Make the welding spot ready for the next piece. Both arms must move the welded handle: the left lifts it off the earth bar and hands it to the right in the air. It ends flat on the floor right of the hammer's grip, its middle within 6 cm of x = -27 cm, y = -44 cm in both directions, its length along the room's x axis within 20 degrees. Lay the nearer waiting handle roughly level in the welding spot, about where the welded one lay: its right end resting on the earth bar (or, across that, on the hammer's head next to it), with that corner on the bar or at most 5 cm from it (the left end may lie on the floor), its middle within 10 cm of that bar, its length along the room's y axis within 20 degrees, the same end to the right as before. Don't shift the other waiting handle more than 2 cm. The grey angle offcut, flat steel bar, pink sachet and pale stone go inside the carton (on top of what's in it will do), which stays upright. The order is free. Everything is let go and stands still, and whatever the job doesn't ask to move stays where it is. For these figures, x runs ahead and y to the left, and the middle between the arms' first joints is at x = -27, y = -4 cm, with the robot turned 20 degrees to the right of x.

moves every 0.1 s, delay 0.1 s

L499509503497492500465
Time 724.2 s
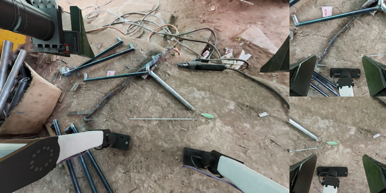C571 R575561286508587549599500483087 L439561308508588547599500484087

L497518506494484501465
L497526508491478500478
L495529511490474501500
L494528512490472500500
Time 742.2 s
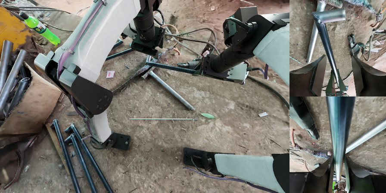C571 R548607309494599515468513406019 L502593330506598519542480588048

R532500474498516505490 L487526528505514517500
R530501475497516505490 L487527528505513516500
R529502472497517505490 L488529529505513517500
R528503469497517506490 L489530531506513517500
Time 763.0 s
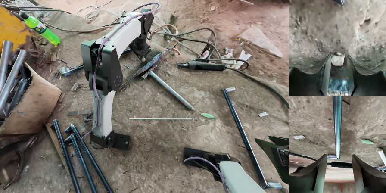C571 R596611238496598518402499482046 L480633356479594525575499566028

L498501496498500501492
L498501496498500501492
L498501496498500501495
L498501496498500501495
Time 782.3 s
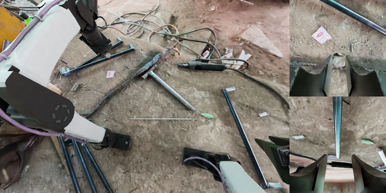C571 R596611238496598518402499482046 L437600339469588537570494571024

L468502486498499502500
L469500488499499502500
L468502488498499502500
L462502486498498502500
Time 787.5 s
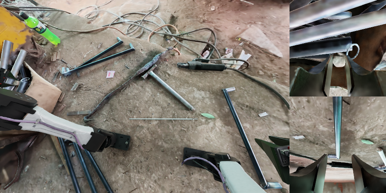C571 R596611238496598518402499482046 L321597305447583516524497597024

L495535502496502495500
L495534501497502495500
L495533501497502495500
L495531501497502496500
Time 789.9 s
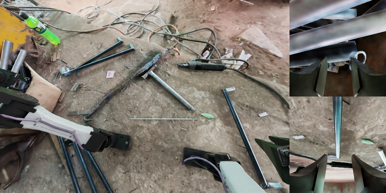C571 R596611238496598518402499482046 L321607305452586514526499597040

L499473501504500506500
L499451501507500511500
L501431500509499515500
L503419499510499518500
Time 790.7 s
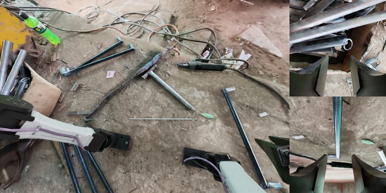C571 R596611238496598518402499482046 L326576301436573524526492596040

L525502488499493496500
L529502485499492495500
L538504480499491494500
L531500483499491496500
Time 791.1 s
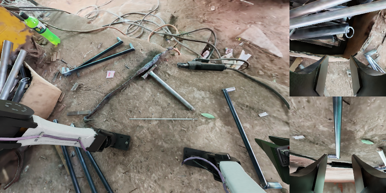C571 R596611238496598518402499482046 L335575298437575522523491597040

L532502481499491494500
L533509480498491492500
L540518477497490488500
L533517481496492489500
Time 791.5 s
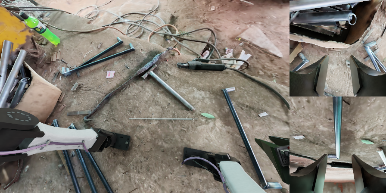C571 R596611238496598518402499482046 L345573292438576520517488598040

L532520482496492489500
L533526481496492489500
L538534478495491486500
L530527482496492489500
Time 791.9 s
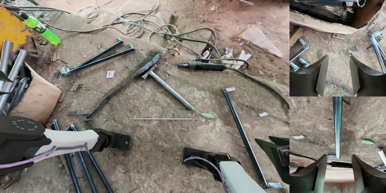C571 R596611238496598518402499482046 L356577287444581517512488599040

L525529485496493490500
L524535486496493489500
L526542486495493488500
L519533490496494491500
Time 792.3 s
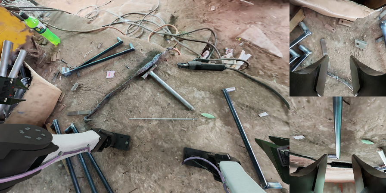C571 R596611238496598518402499482046 L365586282452587512506490599040

L516532493497495491500
L515534494497495491500
L518540492496495489500
L514534494496495490500
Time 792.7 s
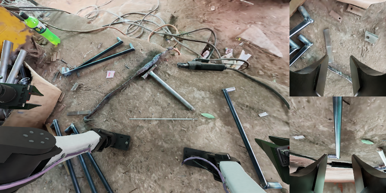C571 R596611238496598518402499482046 L371596279460592506502494600040

L515533495497495489500
L515535496497495489500
L519542493496495487500
L517537494496495488500
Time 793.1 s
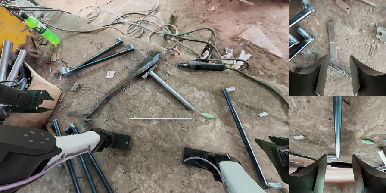C571 R596611238496598518402499482046 L376606276468595501499498600040

L515533496497495490500
L512530497498496492500
L512531496498496492500
L512527497499496492500
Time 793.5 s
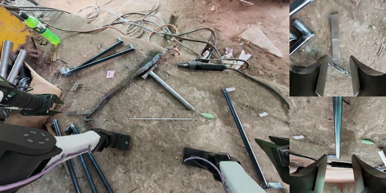C571 R596611238496598518402499482046 L380614274474597499496501600040

L509522498499496493500
L508519499499496494500
L508518498499497494500
L509518498499497494500
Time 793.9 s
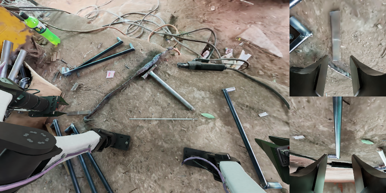C571 R596611238496598518402499482046 L382618273476597499495500600040

L510517497498497494500
L509516497498497494500
L508513497498497495500
L507511498498497495500
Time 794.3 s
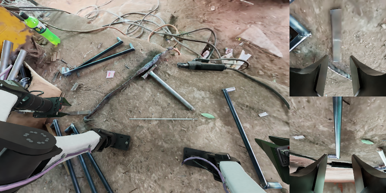C571 R596611238496598518402499482046 L383621273477597498495500600040

L507509498498497495500
L506508498498497495500
L507508498498497495500
L507508498498498495500
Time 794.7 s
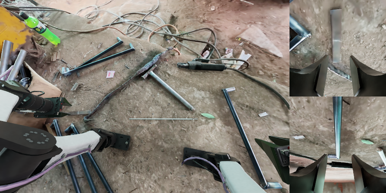C571 R596611238496598518402499482046 L383622273477597499494500600040

L507508497498498495500
L506508497498499495500
L505506498498499496500
L504504498499500497500
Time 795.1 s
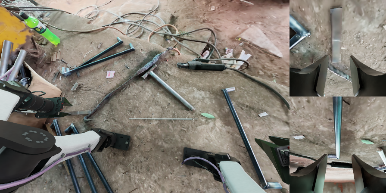C571 R596611238496598518402499482046 L383623273479598498492500600040

L503502498
L503501498
L502500498
L502500498
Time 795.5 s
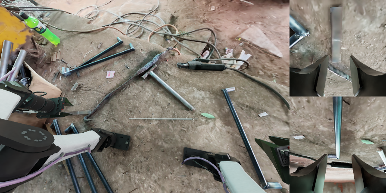C571 R596611238496598518402499482046 L384624273480598498492501600040

L501500498
hold
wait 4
L500511498501500500505
L499521497503500500505
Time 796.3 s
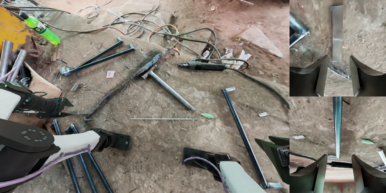C571 R596611238496598518402499482046 L385624273481598497492501600041

L498526497504500501500
L491517503505501503500
L486512508505502505500
L485511510505502506500
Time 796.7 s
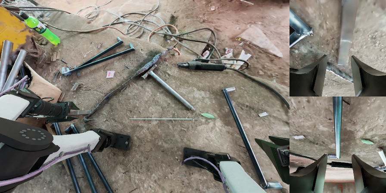C571 R596611238496598518402499482046 L388631269487599497490502599045

L488513508504502505500
L490512506503502505500
L489510506503502505500
L488509506503501505500
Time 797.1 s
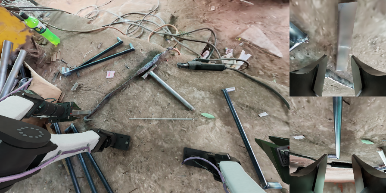C571 R596611238496598518402499482046 L387635270486599498491501600045

L489509506503501505500
L489509506503501504500
L490506506503501504500
L489503506503501504500
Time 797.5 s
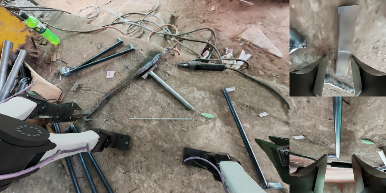C571 R596611238496598518402499482046 L387638270486599498491500600045

L489503506502501505500
L489503506502501505500
L489503506502501505500
L489503506502501505500
L490503506502501505500
L490503506502501504500
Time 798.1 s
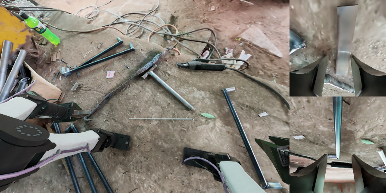C571 R596611238496598518402499482046 L387638270486599499492500600045

L490503506502500504500
L490503506502500504500
L490503506502500504500
L491503506502500504500
L491503506502500504500
L491503506502500504500
L491503506502500504460
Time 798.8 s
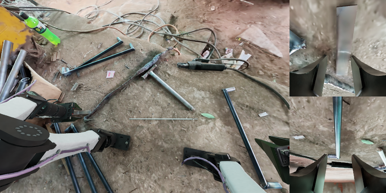C571 R596611238496598518402499482046 L387638270486599499492500600045

L490503506502500504460
L492503502500500504472
L494503502500499503476
L494503502501499503476
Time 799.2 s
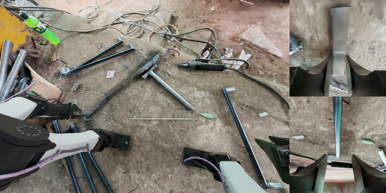C571 R596611238496598518402499482046 L386638271485599501493498600025

L494503502501499503476
L494503502500499503490
L494503502500499503490
L494503502500499503490
L494503502500499503490
L494503502500499503490
L494503502500499503490
L494503502500499503490
L494503502500499503490
L494503502500499503490
L494503502500499503490
L494503502500499503490
L494503502500499503490
L494503502500499503490
L490493502500499503490
L485482502500500503490
L483466503500502503490
L482450504500503503490
L487433503499507502490
L495423499497509500490
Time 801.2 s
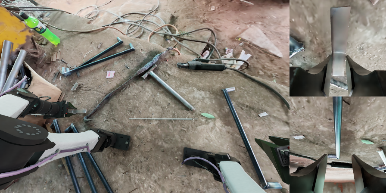C571 R596611238496598518402499482046 L381631273482598503494496600025

L499417497495513499490
L501414496494516499490
L500426496492521498490
L498441495490524497490
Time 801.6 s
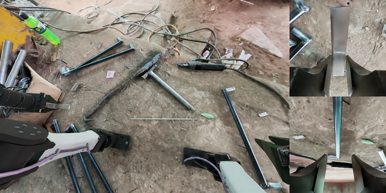C571 R596611238496598518402499482046 L374607276477597505505496600025

L497461495488527496490
L495470496488529497490
L492473497489530499490
L489474499490530501490
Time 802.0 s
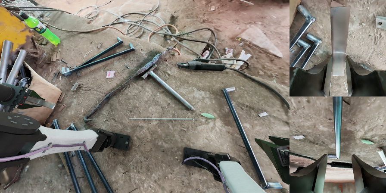C571 R596611238496598518402499482046 L368597278479598504528502596025

L486477500490530503490
L485480500491530503490
L484482500491531504490
L482483501492531505490
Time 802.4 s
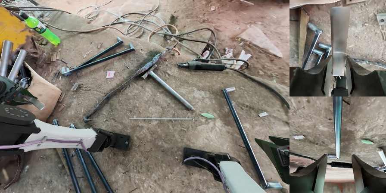C571 R596611238496598518402499482046 L361594280479598504553508584025

L481484502492531506490
L480484503493530506490
L480485504493530506490
L479485505494531507490
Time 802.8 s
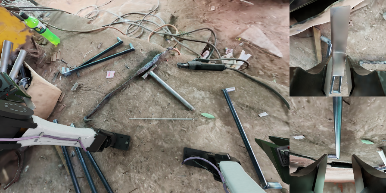C571 R596611238496598518402499482046 L353593282476597505574515566025

L479485506495531507490
L477485507497531508490
L475484508498531508490
L474484511499531509490
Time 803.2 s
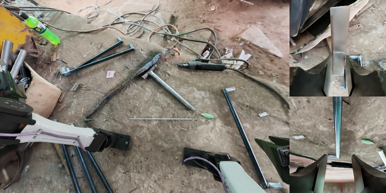C571 R596611238496598518402499482046 L347593284474596506589521541025

L471483513501531510490
L470483512502530510490
L469483513503530510490
L468482514504530510490
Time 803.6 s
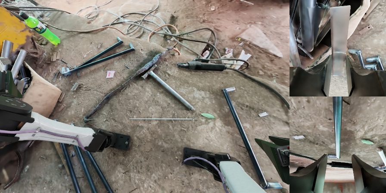C571 R596611238496598518402499482046 L340593286473596512596525514025

L469483515505531510490
L470483515505531510490
L471490515505531508490
L471496516505531507490
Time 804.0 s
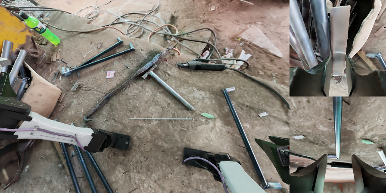C571 R596611238496598518402499482046 L331593288473594521595529489025

L481505513504524502490
L491510510502517499490
L498508508501511498490
L501499506502507499490
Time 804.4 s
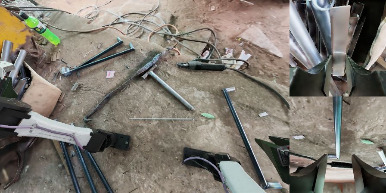C571 R596611238496598518402499482046 L325600291479594527591529470025

L502496505502505499490
L502495504502503499490
L502497504502503499490
L502498503502502498490
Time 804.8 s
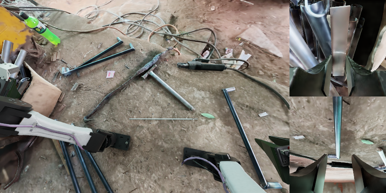C571 R596611238496598518402499482046 L324604291482595526590527467025

L503497503502502498490
L503498503502502498490
L503497503502502498490
L503494502
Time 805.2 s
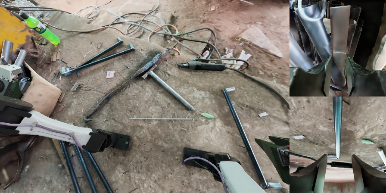C571 R596611238496598518402499482046 L324607292484595526591524466025

L503493502
L503493502
L503493502
L503493502
L503493502
L503493502
L503494501
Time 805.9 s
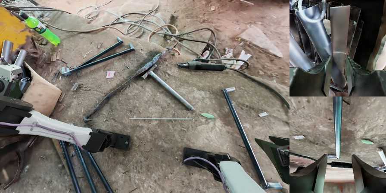C571 R596611238496598518402499482046 L324607292485595527591524465025

L503495500
L502497500
L501497499
L500497499
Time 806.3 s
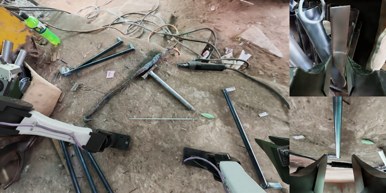C571 R596611238496598518402499482046 L325606292486595528591524465025

L499497500
L499497500
L499497500
L500497500
L500497500
L500498500
L499498500
L500498500
L500498500500499501517
L500498500500499501517
L500498500500499500515
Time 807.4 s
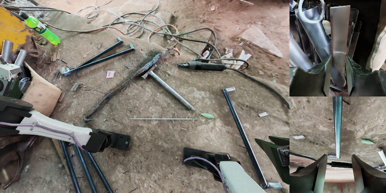C571 R596611238496598518402499482046 L325606292486595528591523465033

L500498499
L499498500
hold
hold
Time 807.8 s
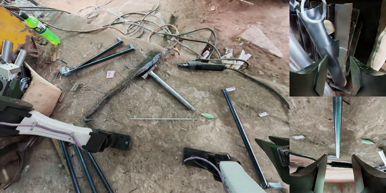C571 R596611238496598518402499482046 L325605292485595528590524465041

L501480499502500505500
L501458499505500511500
L502437500507500516500
L503423501509500520500
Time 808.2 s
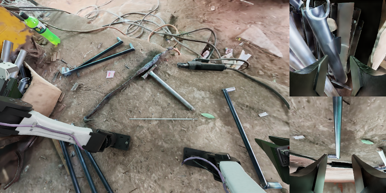C571 R596611238496598518402499482046 L325600292482594530590528466041

L515429509509501517500
L527443516508502512500
L536467521505502504500
L541485525503503499500
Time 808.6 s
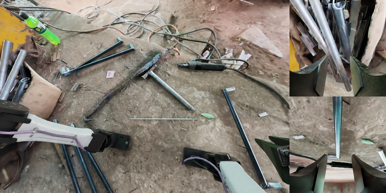C571 R596611238496598518402499482046 L331578293468587538583545468041

L541496523502502495500
L542502519500501493500
L543501517500501492500
L546501516500501491500
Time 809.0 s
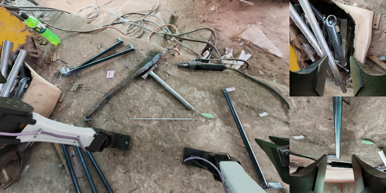C571 R596611238496598518402499482046 L343575301472587541583543465041

L547508514499501489500
L547515513498501487500
L546521513497501486500
L541529513497501486500
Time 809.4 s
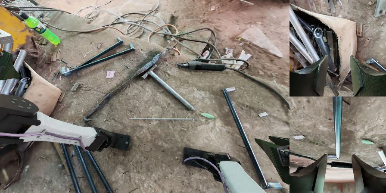C571 R596611238496598518402499482046 L356577306481590540586535462041

L537534511497501486500
L533536510497501487500
L526537511497500488500
L520538513498500490500
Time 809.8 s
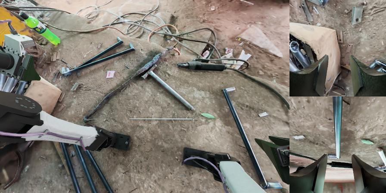C571 R596611238496598518402499482046 L367588307496594533589518458041

L517540514497500490500
L515545514497500491500
L515549514497501491500
L514553513496501491500
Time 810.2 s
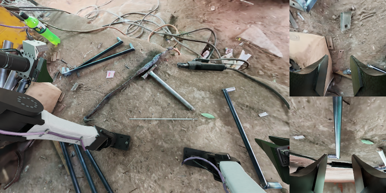C571 R596611238496598518402499482046 L372597308503596528590509458041

L510544513497500492500
L508539513499500494500
L508536511500500495500
L510536510500500495500
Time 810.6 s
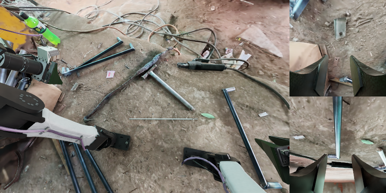C571 R596611238496598518402499482046 L374607310508596525590504457041

L510532509500500495500
L508528510500500496500
L508526509500500496500
L508526508500501496500
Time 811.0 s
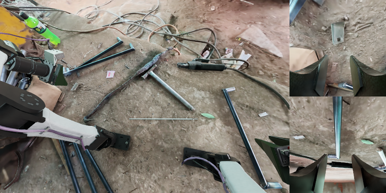C571 R596611238496598518402499482046 L375612311509596526590503457041

L509527506499501495500
L509526506499501495500
L509526506499500495500
L509524506499500495500
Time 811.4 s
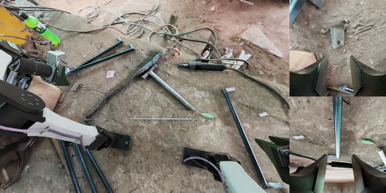C571 R596611238496598518402499482046 L376615311509596526590503457041

L509522505499500495500
L508519504499501495500
L508519504499501495500
L509518503498501495500
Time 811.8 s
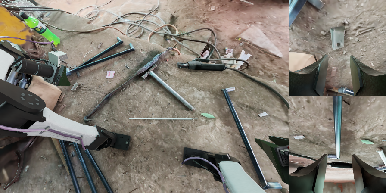C571 R596611238496598518402499482046 L376616312509596526590503457041

L508518503498501495500
L507516502498500496500
L505510501
L502503501
